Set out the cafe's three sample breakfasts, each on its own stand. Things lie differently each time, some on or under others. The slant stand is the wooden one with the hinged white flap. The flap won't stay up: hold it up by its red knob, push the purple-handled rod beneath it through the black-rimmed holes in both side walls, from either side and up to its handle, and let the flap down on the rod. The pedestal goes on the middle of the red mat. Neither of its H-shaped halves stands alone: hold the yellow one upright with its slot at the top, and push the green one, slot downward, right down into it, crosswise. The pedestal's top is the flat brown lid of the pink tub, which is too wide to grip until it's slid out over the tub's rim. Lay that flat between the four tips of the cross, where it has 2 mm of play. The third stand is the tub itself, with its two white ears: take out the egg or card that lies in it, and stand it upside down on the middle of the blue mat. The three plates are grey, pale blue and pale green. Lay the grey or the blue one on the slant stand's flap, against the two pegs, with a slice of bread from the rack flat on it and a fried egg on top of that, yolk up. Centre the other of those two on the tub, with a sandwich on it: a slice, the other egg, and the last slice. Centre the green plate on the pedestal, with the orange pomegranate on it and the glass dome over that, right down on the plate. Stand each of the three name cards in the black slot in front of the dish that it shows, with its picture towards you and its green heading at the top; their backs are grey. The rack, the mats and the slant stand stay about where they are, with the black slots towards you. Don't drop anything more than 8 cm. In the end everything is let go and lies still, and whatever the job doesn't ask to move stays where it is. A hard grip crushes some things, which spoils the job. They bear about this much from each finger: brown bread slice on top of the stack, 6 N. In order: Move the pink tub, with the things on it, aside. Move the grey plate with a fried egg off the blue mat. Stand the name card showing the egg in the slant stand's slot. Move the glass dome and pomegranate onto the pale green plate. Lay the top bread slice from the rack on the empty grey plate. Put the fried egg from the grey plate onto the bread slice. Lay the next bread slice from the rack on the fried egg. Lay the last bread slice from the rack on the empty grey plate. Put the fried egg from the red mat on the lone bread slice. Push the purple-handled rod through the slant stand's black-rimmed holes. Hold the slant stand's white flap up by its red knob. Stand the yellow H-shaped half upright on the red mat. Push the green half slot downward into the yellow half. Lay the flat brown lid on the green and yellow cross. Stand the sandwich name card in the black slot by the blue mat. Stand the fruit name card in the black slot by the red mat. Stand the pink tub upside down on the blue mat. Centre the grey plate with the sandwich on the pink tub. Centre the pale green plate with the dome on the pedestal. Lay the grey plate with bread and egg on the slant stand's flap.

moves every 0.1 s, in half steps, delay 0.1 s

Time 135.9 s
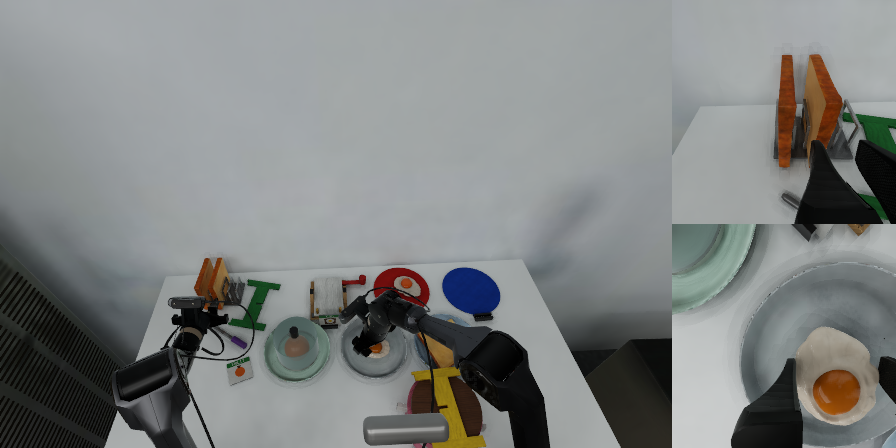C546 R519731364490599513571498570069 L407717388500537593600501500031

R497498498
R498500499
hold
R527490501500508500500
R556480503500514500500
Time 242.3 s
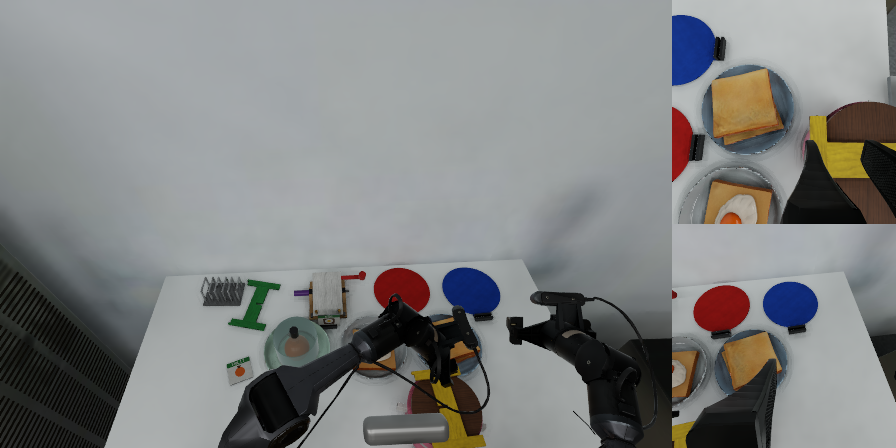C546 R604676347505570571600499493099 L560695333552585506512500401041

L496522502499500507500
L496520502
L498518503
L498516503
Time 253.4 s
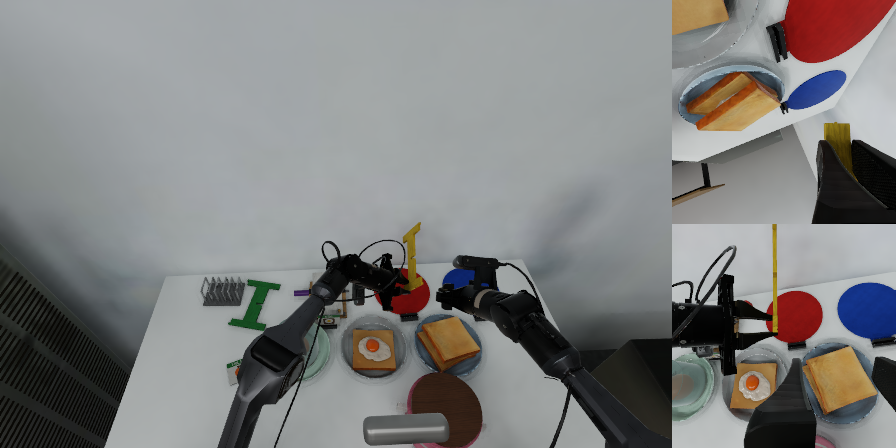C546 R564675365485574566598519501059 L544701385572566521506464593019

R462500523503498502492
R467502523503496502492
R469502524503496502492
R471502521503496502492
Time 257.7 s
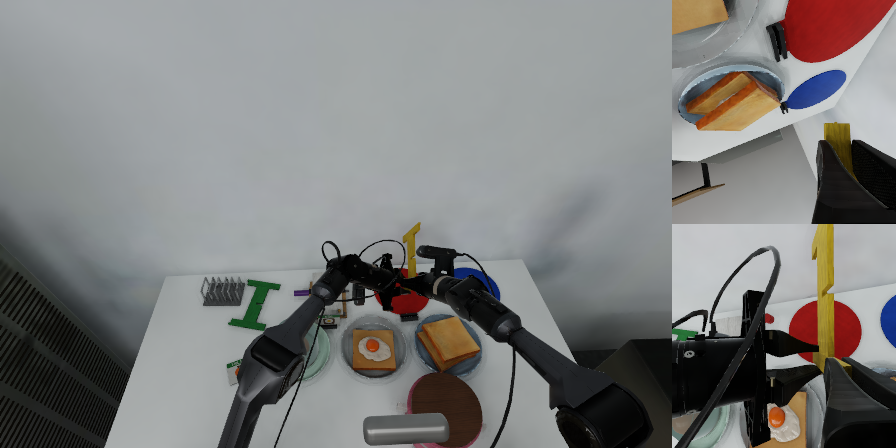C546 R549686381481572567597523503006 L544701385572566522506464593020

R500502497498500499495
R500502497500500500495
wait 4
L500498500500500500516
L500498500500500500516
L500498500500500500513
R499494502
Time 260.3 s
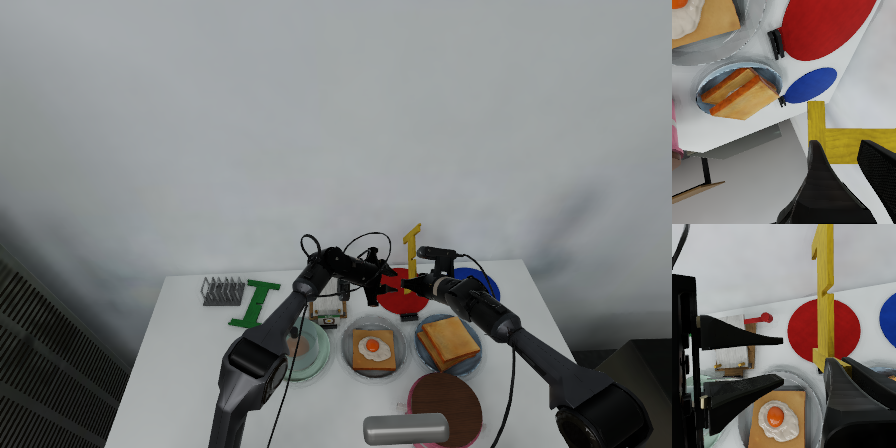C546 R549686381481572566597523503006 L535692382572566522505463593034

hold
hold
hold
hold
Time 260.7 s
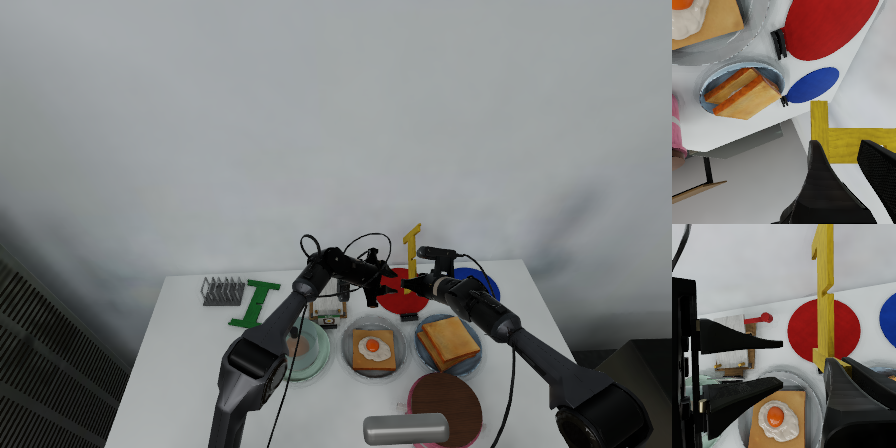C546 R549686381481572566597523503006 L535692382572566521506464593034

hold
L473502502510506510508
L446502504521512519508
L424508507527518527508
L413514511532520530500
L410520511531522532505
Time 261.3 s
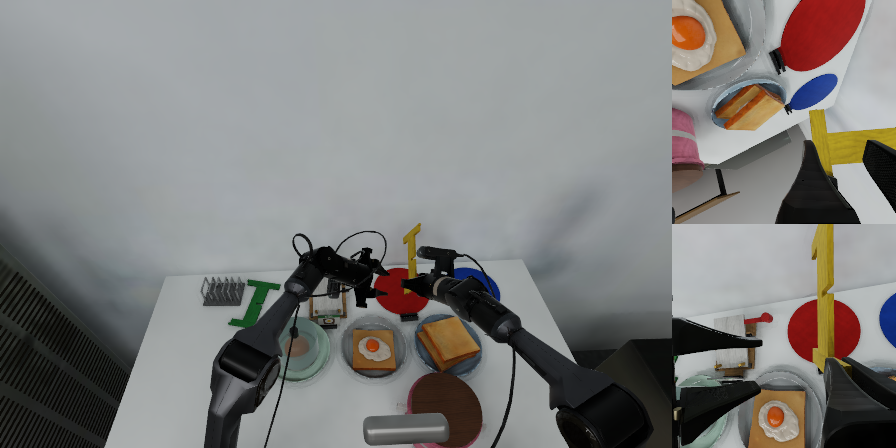C546 R549686381481572566597523503006 L527692382568570523516456588044

L411526509530522533500
L410528511527524534500
L411528509526524535500
L409528510523526536500
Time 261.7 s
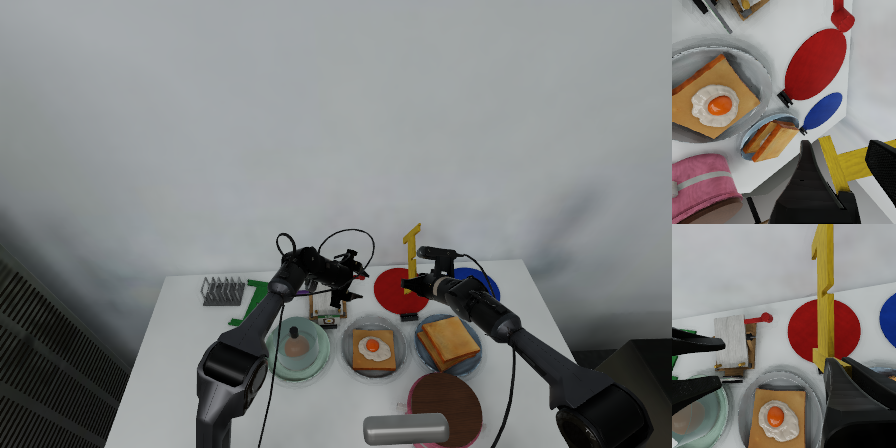C546 R549686381481572566597523503006 L513695383559576526535447577048

L407530509523528536500
L407532509520528536507
L407532509520528536507
L437522506513520525500
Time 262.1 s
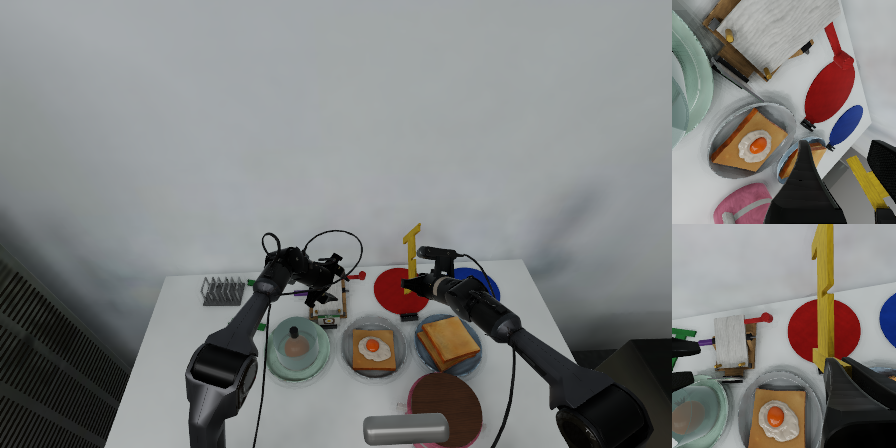C546 R549686381481572566597523503006 L498700384549583526555447564052

L437522506513520525500
L428526507513524528500
L444522504510520523500
L434524507509520525500
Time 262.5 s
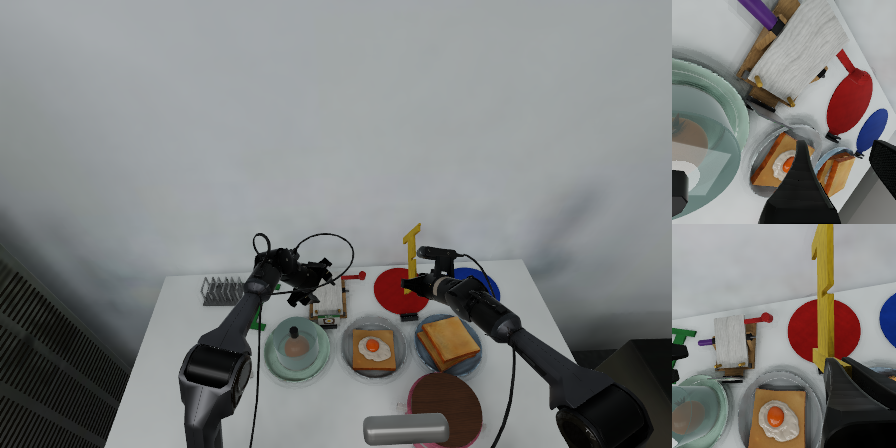C546 R549686381481572566597523503006 L488703385542587527569451553054

L427526506509524527500
L441522504508520522500
L432526505507522523507
L427530506506524528507
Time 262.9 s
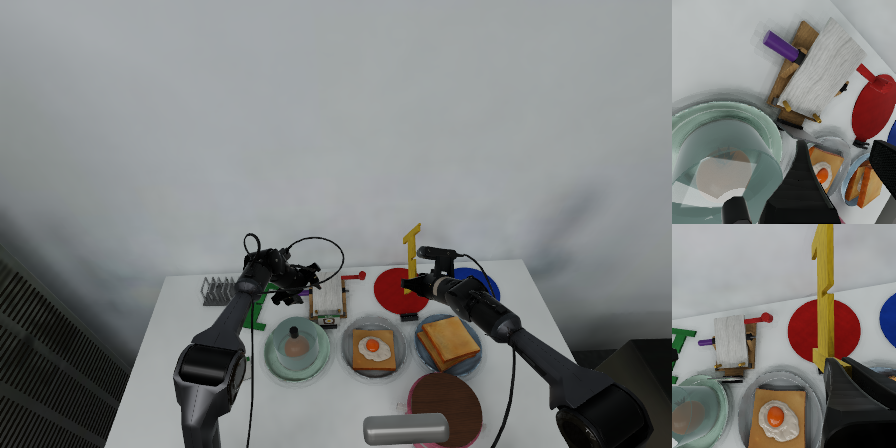C546 R549686381481572566597523503006 L478706385535590526580457542056

L439524506506520522500
L434530507503522525500
L427538506502526527500
L438536505500522523500
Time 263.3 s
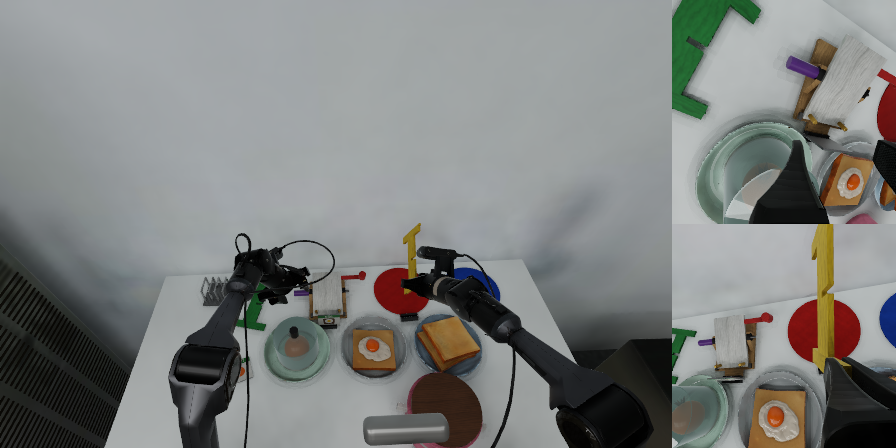C546 R549686381481572566597523503006 L468708386528592526589464530060

L431540507502524524500
L425542508500526526500
L438538505498522522500
L432542505497524523500
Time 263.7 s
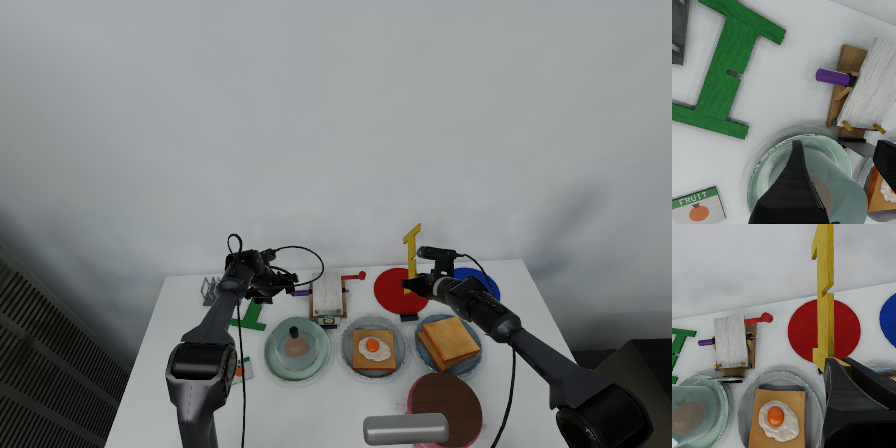C546 R549686381481572566597523503006 L458712387521595524595475517060

L427544506496526525500
L438536508497522520500
L435538508497524520500
L434536510497524520500
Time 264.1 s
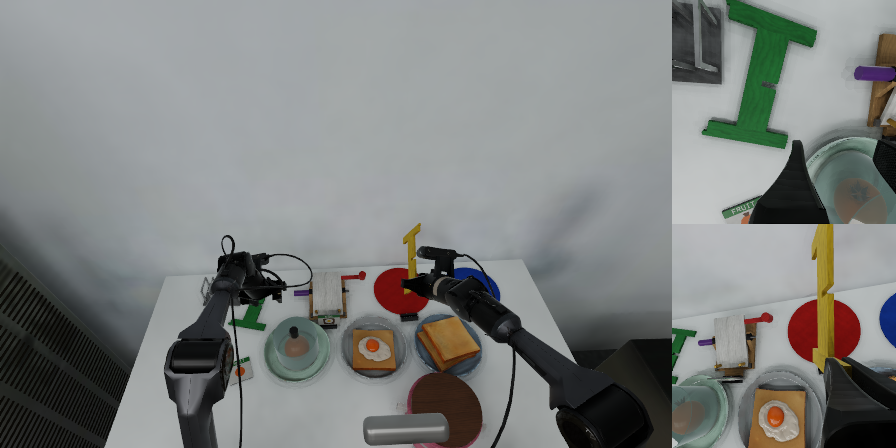C546 R549686381481572566597523503006 L448718387514597520599485504060

L437536509497524520500
L444536510496520518500
L454532507496518515500
L461528508496514512500
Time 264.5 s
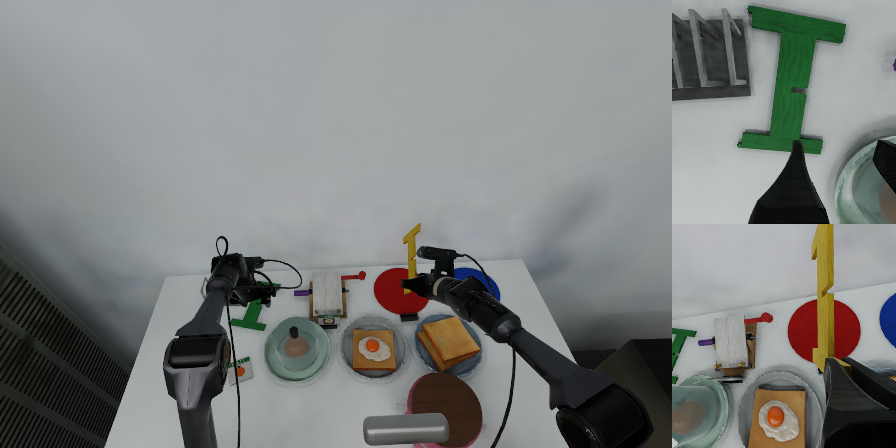C546 R549686381481572566597523503006 L440722388508598518599493492060

L467524507497510510500
L472522506495508509500
L475520506497508508500
L475520506497508508500
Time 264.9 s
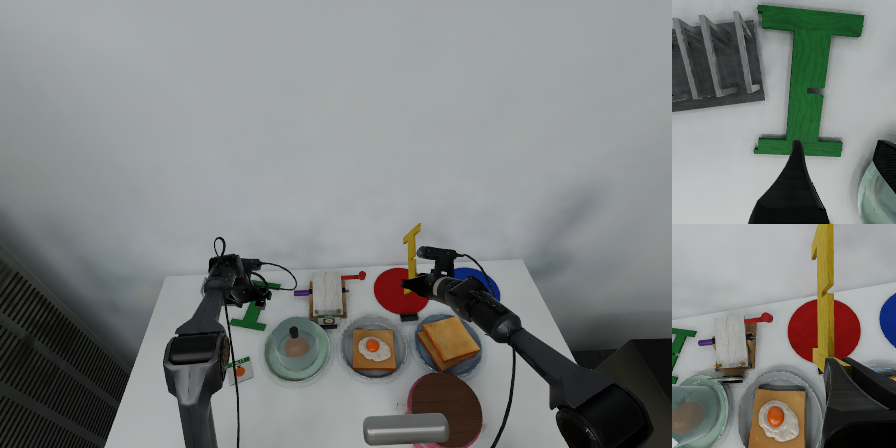C546 R549686381481572566597523503006 L436725388506599516599496486060

L476520504497506508500
L476520504497506508500
L481516505498504506500
L486512505
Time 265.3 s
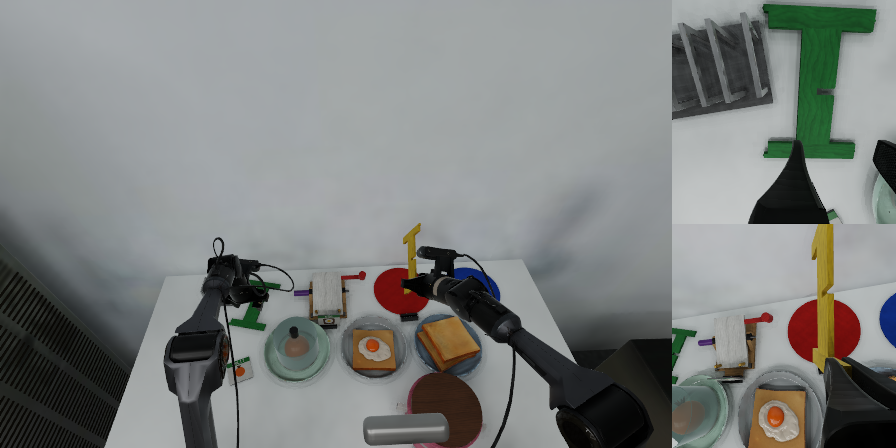C546 R549686381481572566597523503006 L433726389504599515598498482060

L489510504
L492510504
L490510503
L490508503
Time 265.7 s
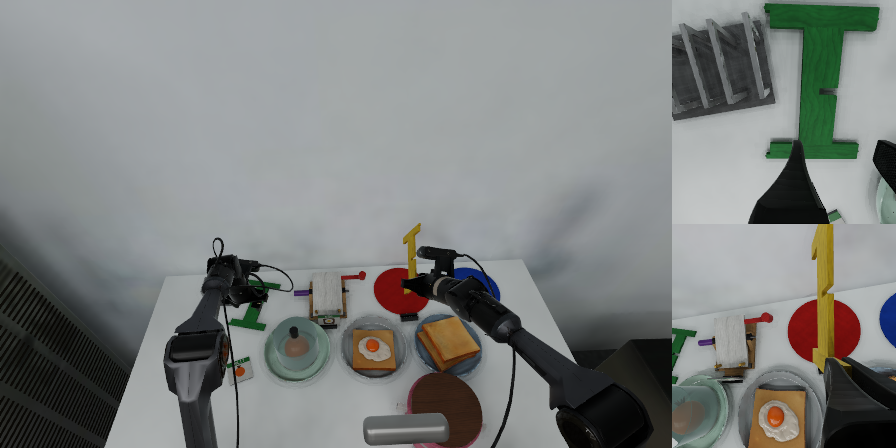C546 R549686381481572566597523503006 L433727389504599515598499482060

L493508502
L496504502
hold
hold
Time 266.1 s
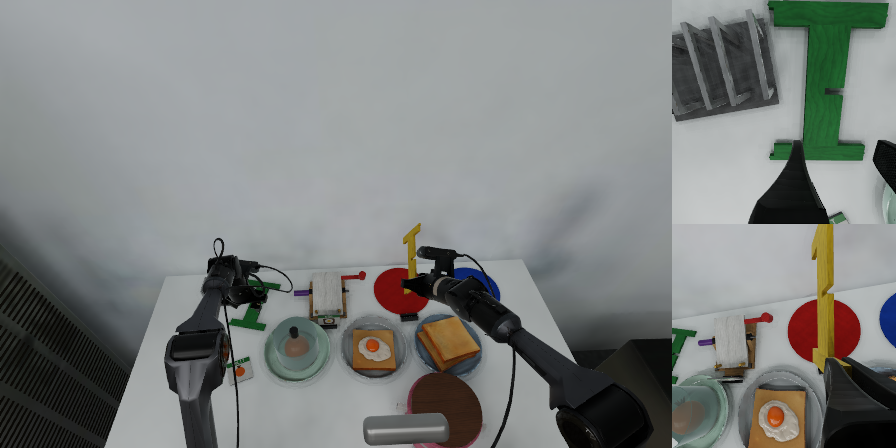C546 R549686381481572566597523503006 L432728389503599514598500481060

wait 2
L500520503
L502538504
L503544502
L505544504
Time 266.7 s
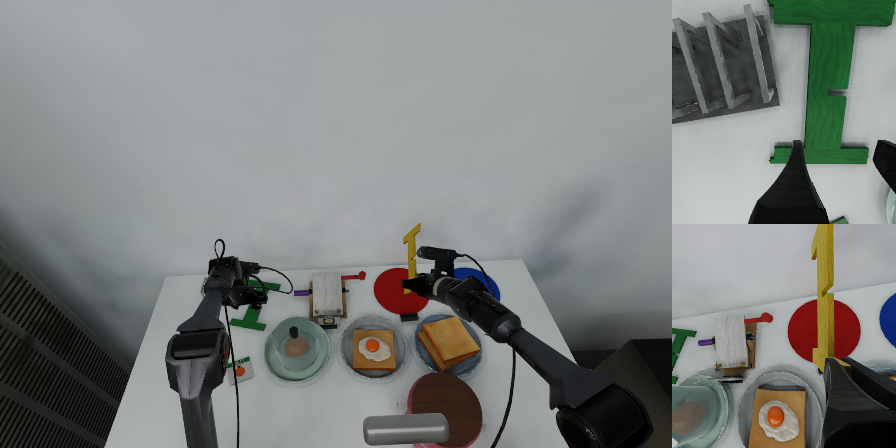C546 R549686381481572566597523503006 L432730389503599514598500481060

L505538504
L505530504
L505526504
L505520504
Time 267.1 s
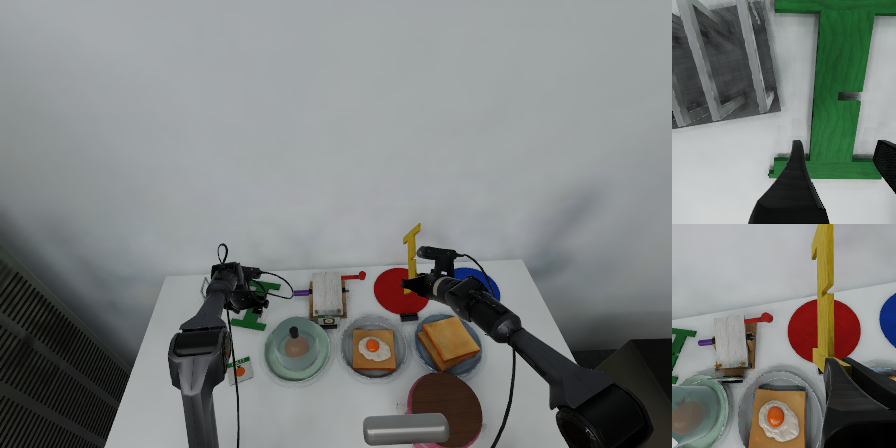C546 R549686381481572566597523503006 L432736389503599513598500482061

L505520504
L505522504
L503522502
L504520501
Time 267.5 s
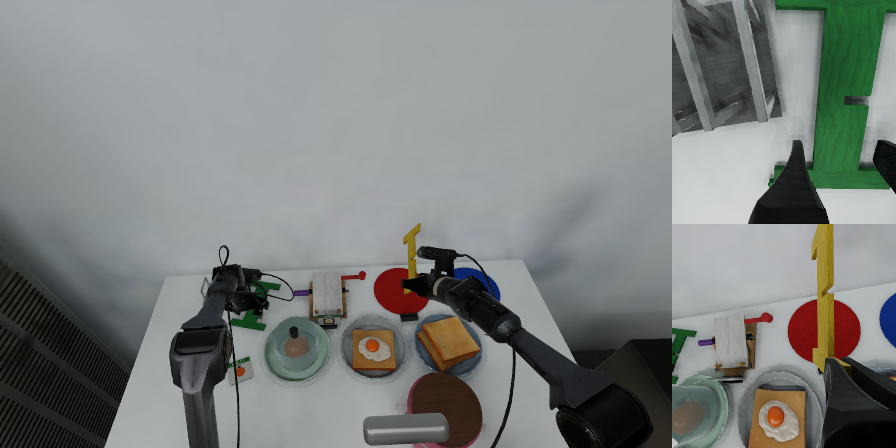C546 R549686381481572566597523503006 L431738390502599514598500482061

L504514501
L504508501
L504506501
L504504501
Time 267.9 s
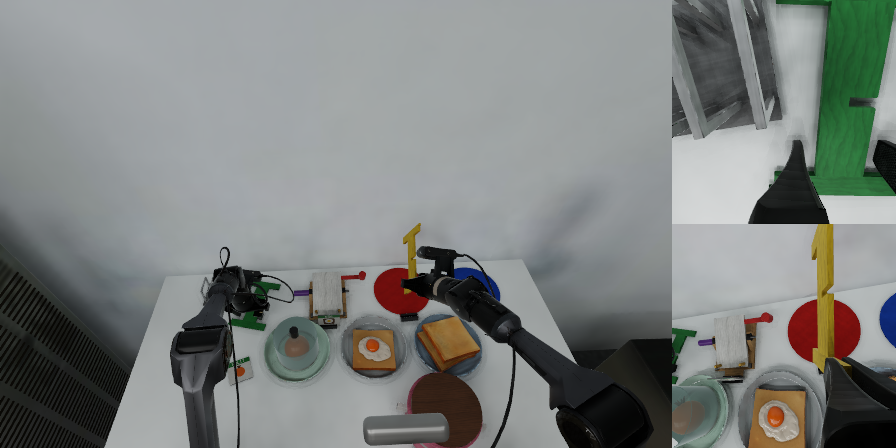C546 R549686381481572566597523503006 L431740390502599513598500482061

L504504501
L503504500
L503502500
L504502501
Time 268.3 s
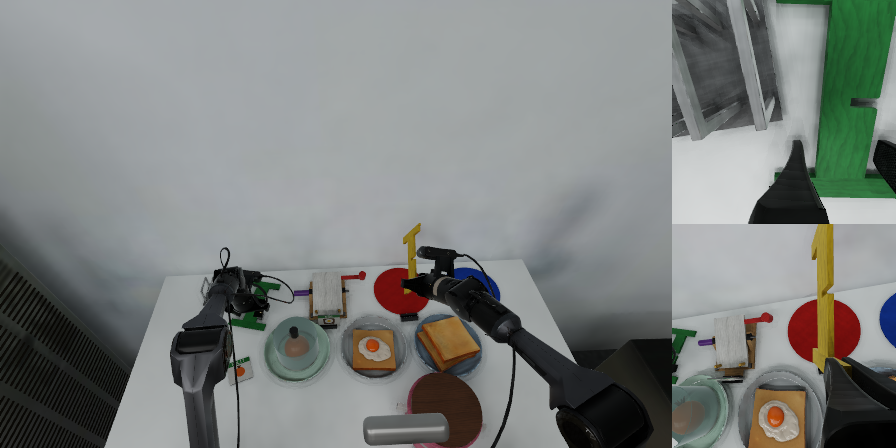C546 R549686381481572566597523503006 L431740390502599514598500482061

hold
hold
hold
hold
hold
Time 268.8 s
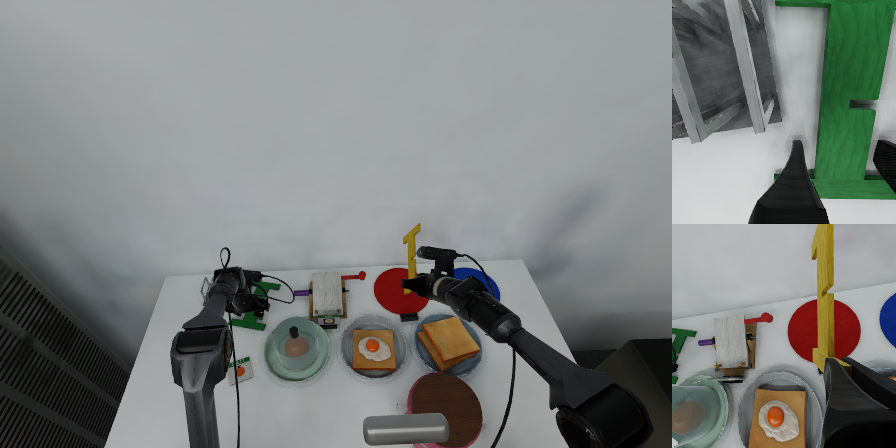C546 R549686381481572566597523503006 L431740390502599514598500482061

L501502498498502499460
L501502498498502499460
L500502497500500500460
L497500498500500500462
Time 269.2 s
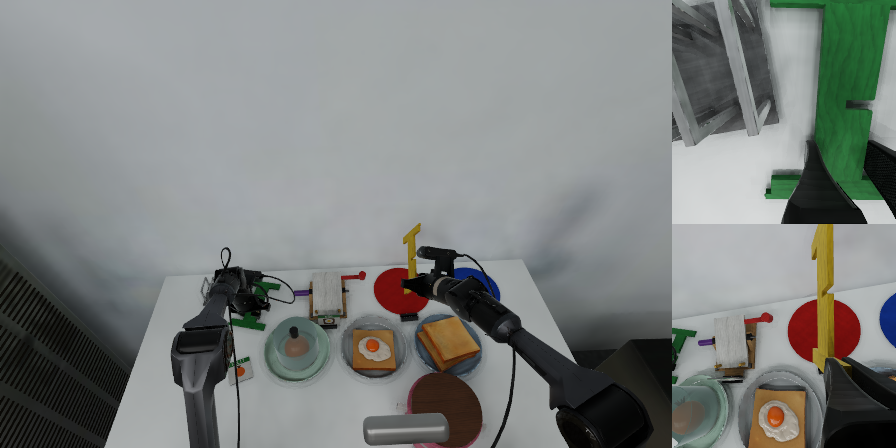C546 R549686381481572566597523503006 L432740390502599514598500481039

L497500498498500499462
L498500499498500499462
L498488499
L500476497
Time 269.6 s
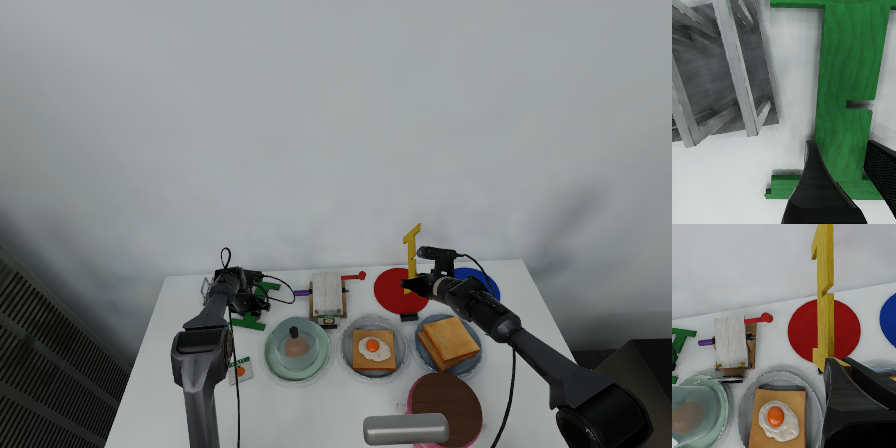C546 R549686381481572566597523503006 L432740390502599515598500480039

L497450498500498500490
L496424499
L496430502
L495444509
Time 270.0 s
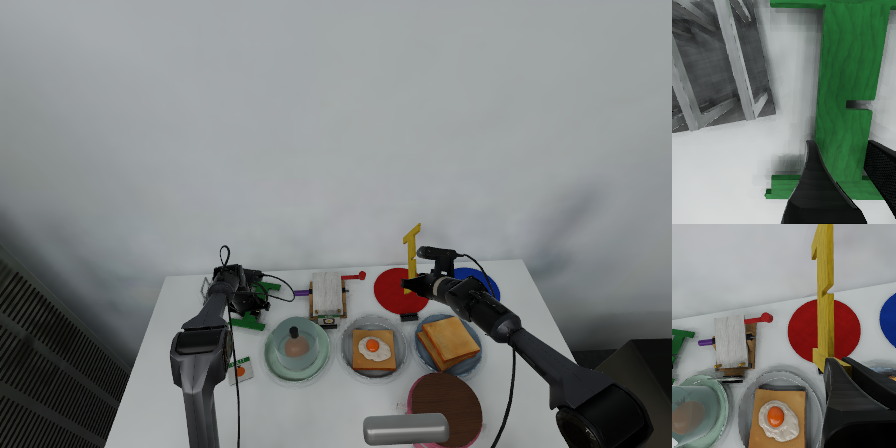C546 R549686381481572566597523503006 L432737389503599512598499480039

L494464508
L494472508
L494474508
L494474508
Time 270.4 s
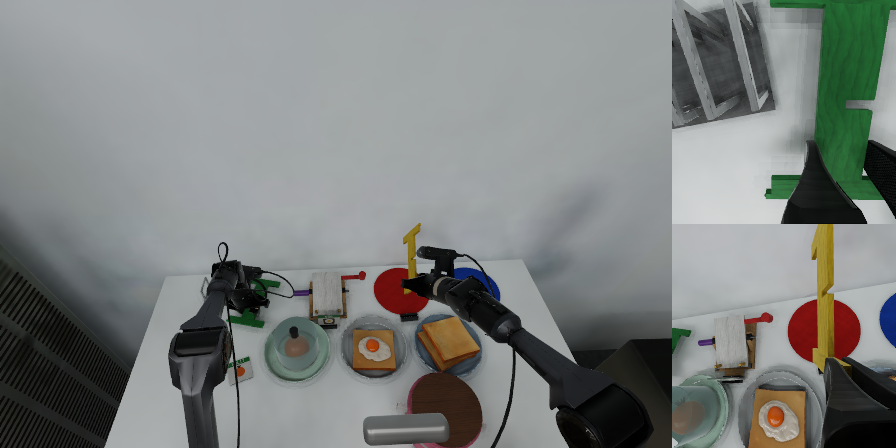C546 R549686381481572566597523503006 L433734389503599512598499480039

L494476508
L493484505
L496492502
hold
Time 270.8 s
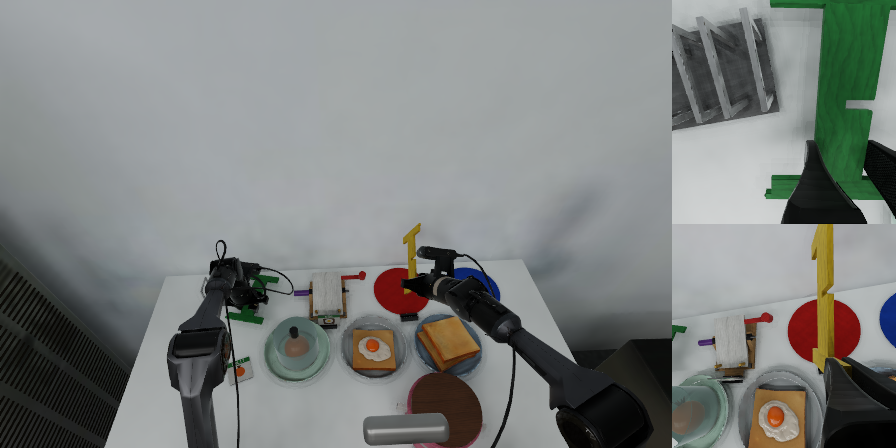C546 R549686381481572566597523503006 L432731390503599515598500481039

hold
hold
hold
hold
hold
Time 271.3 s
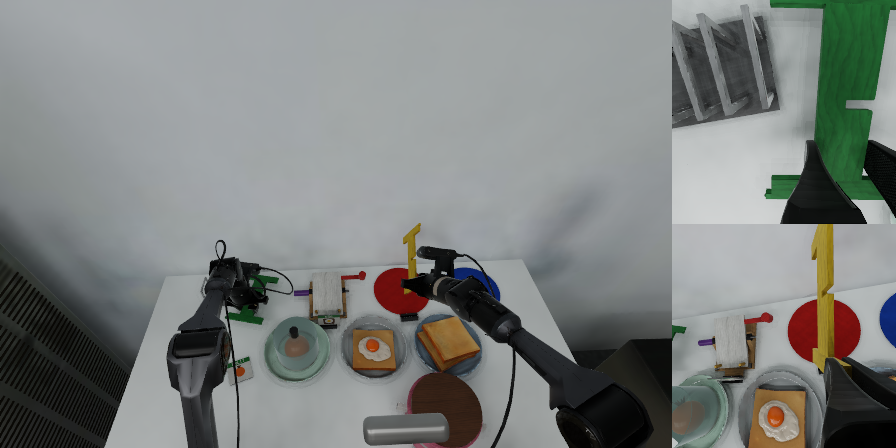C546 R549686381481572566597523503006 L432731390503599514598500481040

hold
R496498489502490497495 L503472490505504504490
R493496477504480495495 L506444479512508507490
R490496467505474494495 L511424470515510510490
R491502473502480494495 L509446482514508508490
R493508474503480492495 L513450480515512510490
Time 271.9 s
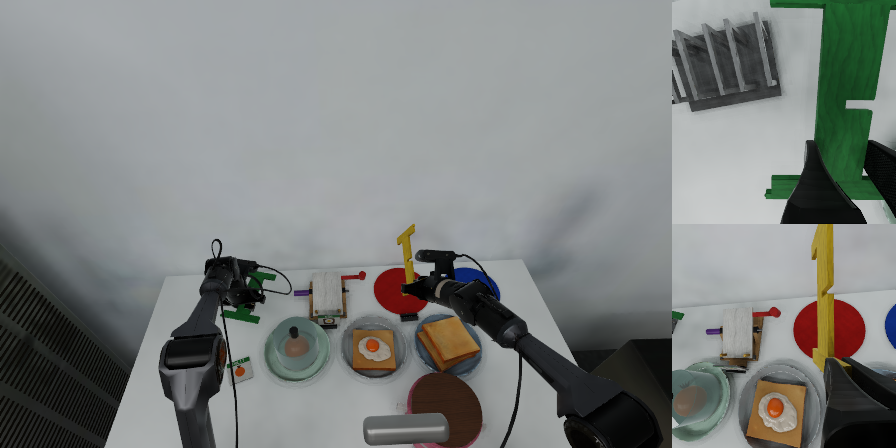C546 R547684378476571566597521513006 L432721386500598519598504480040

R493510469503476492495 L517448475517514511490
R491510465506472492495 L519438469520516513490
R490512461506468492495 L522430469523520516490
R491514460507468491495 L524430466525524517490
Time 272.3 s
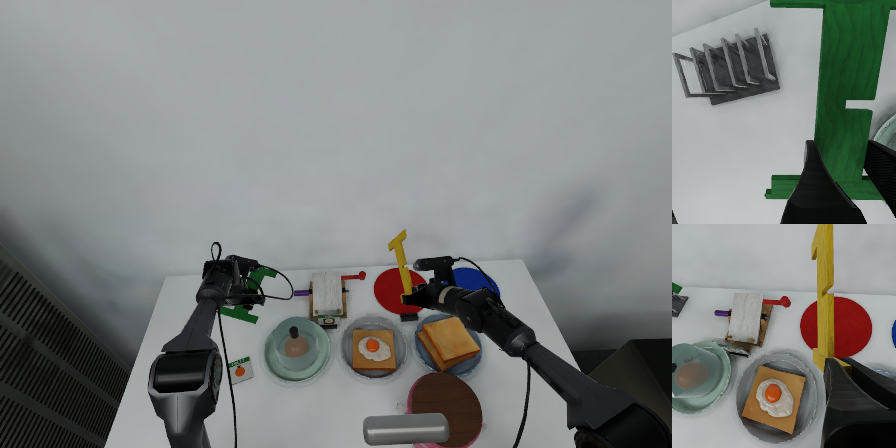C546 R546685373469570564595517528006 L433711382496596528596512475040

R493514464506472492495 L522442469522522517490
R492514461507468491495 L526446467524524518490
R490516457507464491495 L531444463527528521490
R493514467506472492495 L525462474520522516490
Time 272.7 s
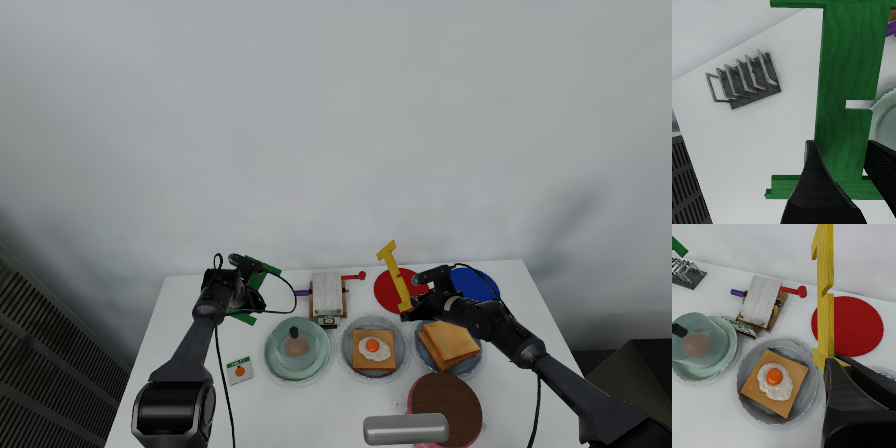C546 R544686367461569561589511545006 L437700375491591541591524466040

R491518463505470491495 L527460475523526516490
R490520454505466491495 L532460472525528517490
R487526445507458488495 L540456462530534521490
R484528439505456487495 L542452462531536522490
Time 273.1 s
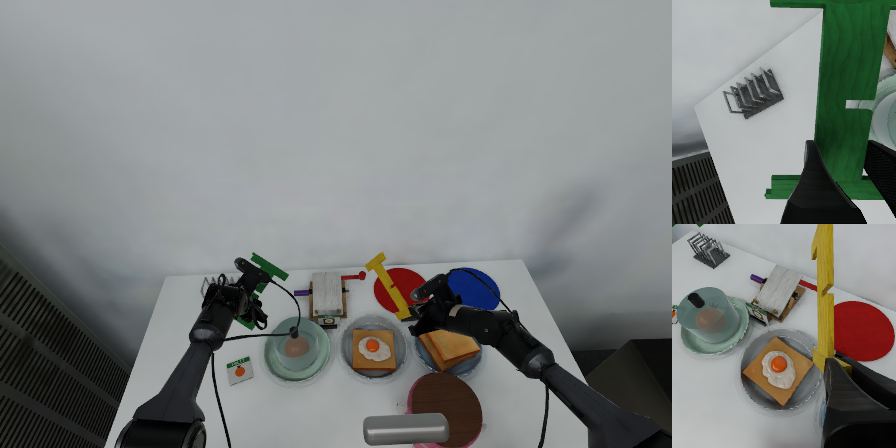C546 R542686361453567557579504561006 L441692369489584553583537458040

R484530439505454487495 L544456463532538520490
R485530438504454488495 L543460465531538519490
R485530438506454489495 L546464464531538519490
R484530436506454489495 L546466464531538519490
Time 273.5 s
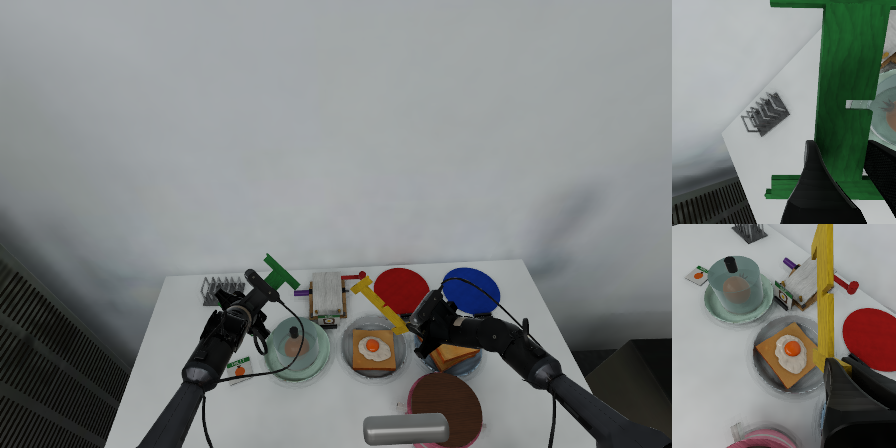C546 R539689352444568548561494579006 L447684362492573568570553451040

R482530435506454489495 L548468464532538517490
R482530435504454488495 L550470465532540517490
R482530432504452488495 L551472464532540517490
R482532432504452488495 L554474463530540516490
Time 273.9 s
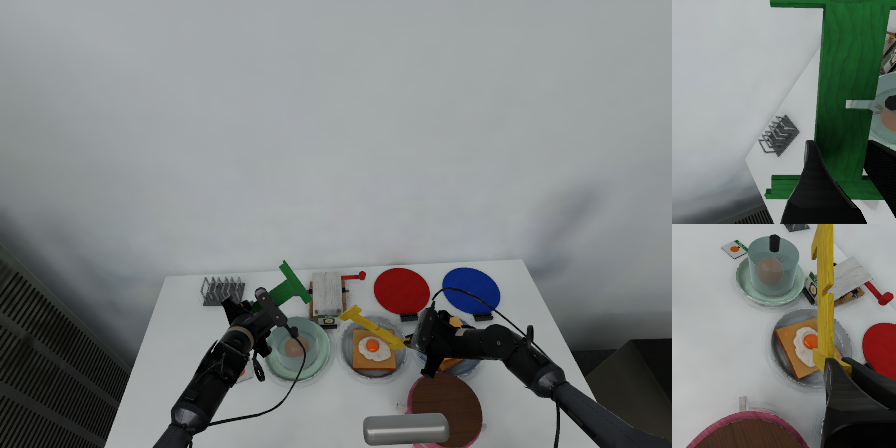C546 R537693344438569537539485591006 L453678355501559580554568449040

R479534430504452488495 L554476463530540516490
R477534429504452488495 L555478462532540515490
R477534429504452488495 L555480462532542515490
R480536428504452488495 L559482460530542513490
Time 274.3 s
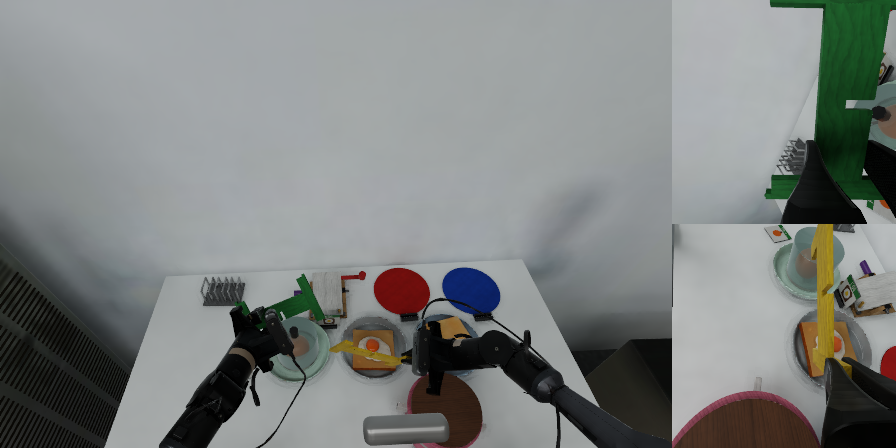C546 R534696335435572526513477596006 L460674349513546588537580453040

R480538428504450488495 L560482458530542513490
R478542427503450487495 L560484458530542513490
R475548428503450487495 L562486457529542515490
R473556428501450486495 L564488456529542515490
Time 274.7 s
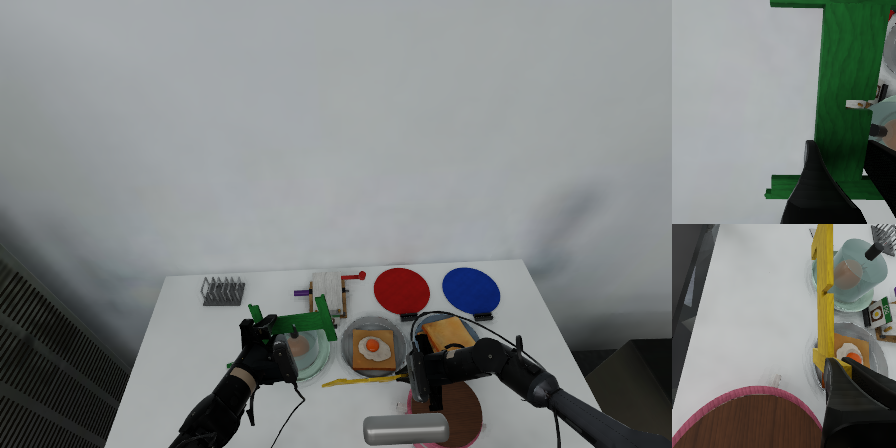C546 R530700326434574515488470595006 L468670342529532590521590461040

R483546446497466488495 L566490455528544517490
R494532465496482492495 L567492453526544515490
R502520478495492493495 L570496453526544515490
R504518482494496495495 L570498453525544514490
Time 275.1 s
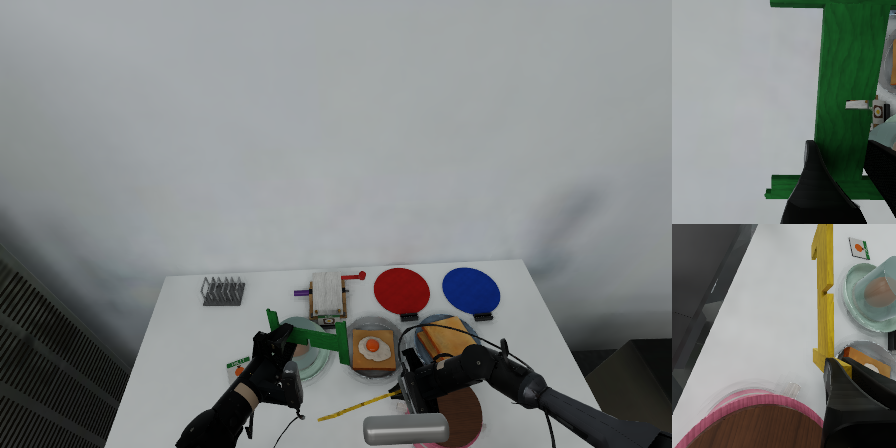C546 R527704320436576505470469590006 L477668336546522586505596472040

R504516485494498495495 L571500451525546517490
R503516487492498497495 L571500451525546517490
R503514490492498497495 L572502450522546517490
R502510491494498498495 L575506449519546518490
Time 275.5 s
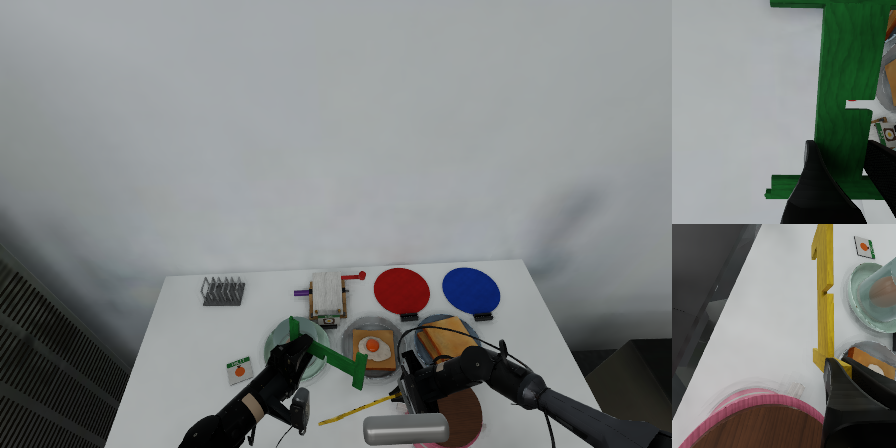C546 R527705319437577504469470590006 L487666329563515576492599487040

R501506496 L577510451515548520490
R501502496 L577516453514548521490
L579520458511548521490
L580520459508548519490
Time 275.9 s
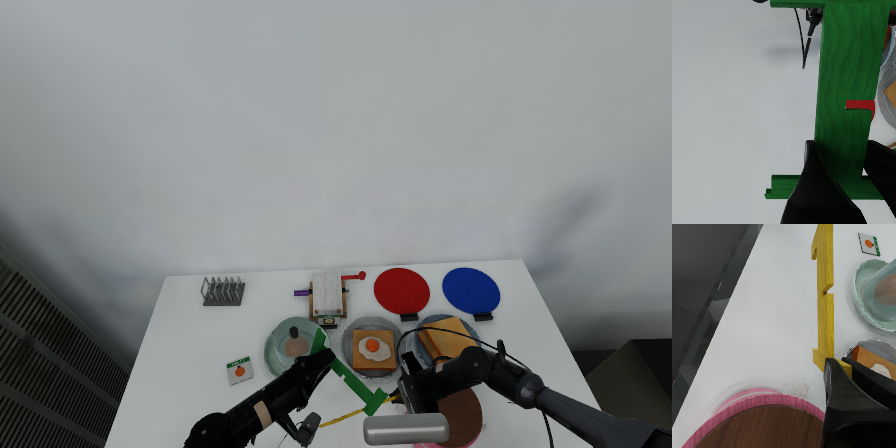C546 R528706319437578503469471590006 L497667322578516561479598502040

L584522464506548518490
L584526467505550519490
L588534475502548520490
L590540482498548522490
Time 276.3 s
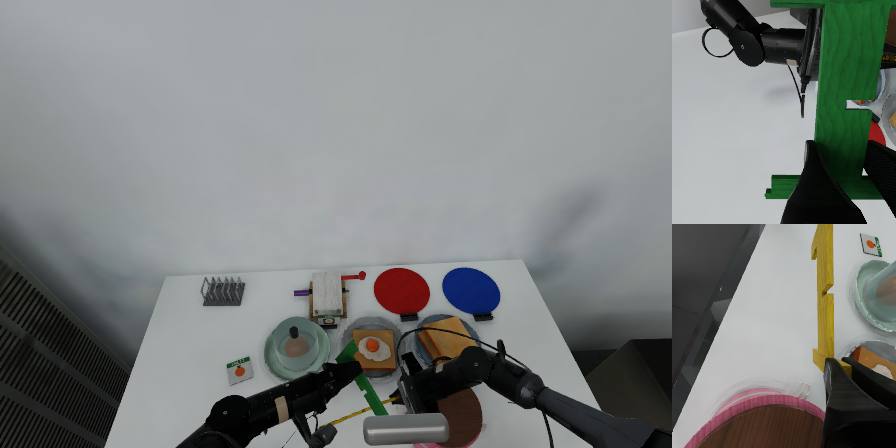C546 R528706318437578502468472590006 L510669317588522541470595512040

L568534487498536516490
R506486499 L536530493497520508490
R510472497500502500495 L512528494496510502490
R515460497 L504526498496506499490
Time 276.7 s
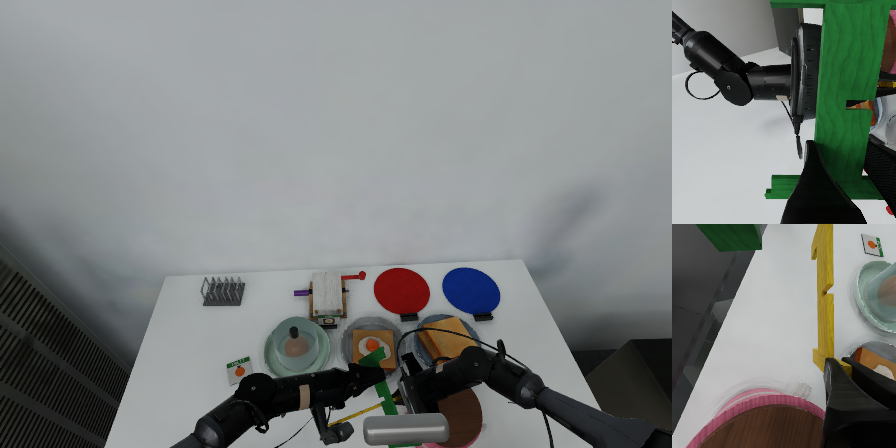C546 R528706318437578501468473591006 L519674316592530527465592518040

R517450501 L501532498493504499490
R513462503 L501528498493502499490
R510466503 L500526497493502499490
R510466503 L500526497493502499490
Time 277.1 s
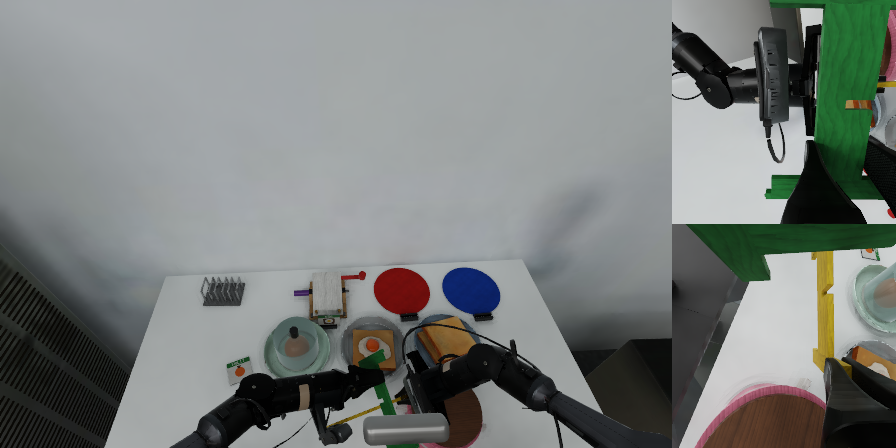C546 R530701316437578501468474591006 L518676316592530526465592519040

R512464504 L501526498493502499490
R509472505 L502522497493502499490
R509476505 L502520497493502499490
R508476506 L502520497493502499490
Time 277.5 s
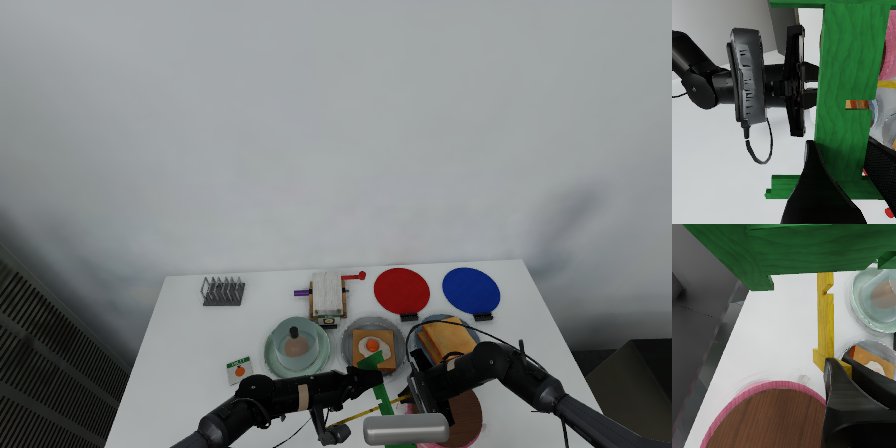C546 R531697316437578500468474591006 L518678317592530526464591519040

R508474506506502499495 L502522497493502499490
R508472506506502499495 L502522497493502499490
R509472505504502501495 L500522497493502499490
R506478505 L502520497491502498490
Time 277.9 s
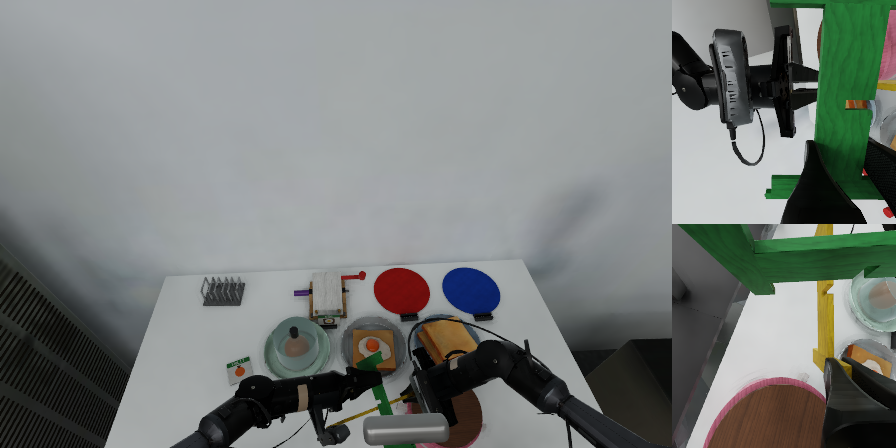C546 R532695315438578500468474591006 L517679317592530526464591519040

R503484505504502501495 L502518497491502498490
R502488507507502501495 L504514495491502498490
R501488508507502501495 L504514495493502499490
R501488508507502501495 L504514495493502499490
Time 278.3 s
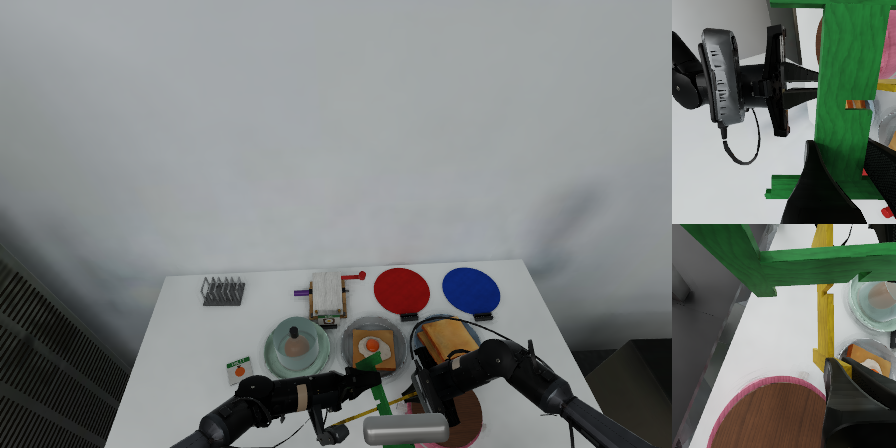C546 R533694315438578500468474591006 L517680317592530526464592519040

R501488508 L504514495493502499490
R501490506 L504510495494502498490
R499494504 L502506497
hold
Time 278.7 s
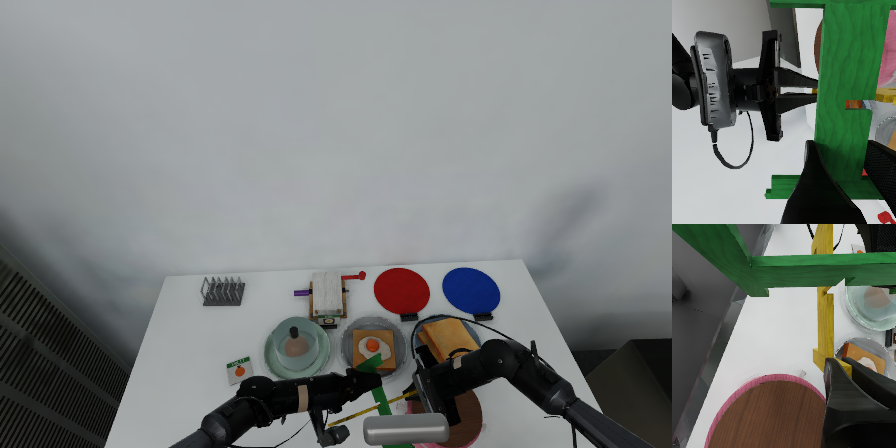C546 R533693316438578502469473591006 L517681316592531524465592517040

hold
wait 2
L500502500
L500504500
L497506500501500498490
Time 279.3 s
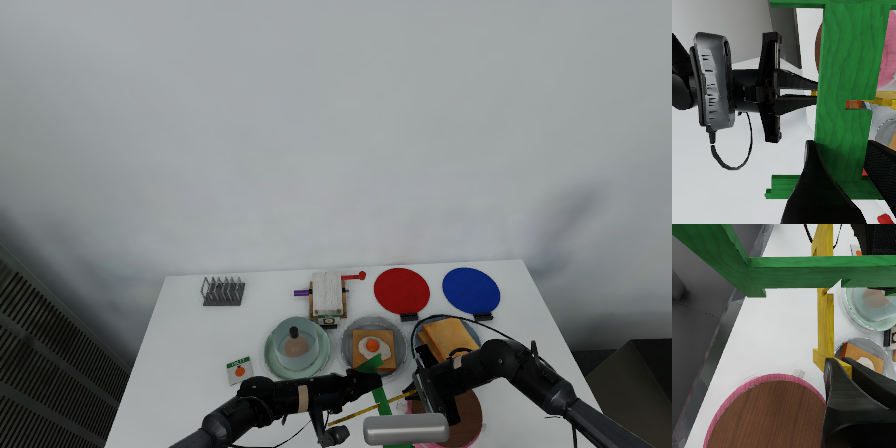C546 R533692316438578503469472591006 L518682316592530524465592516040

L497506500
L497506500502498497490
L500506500
L499508502
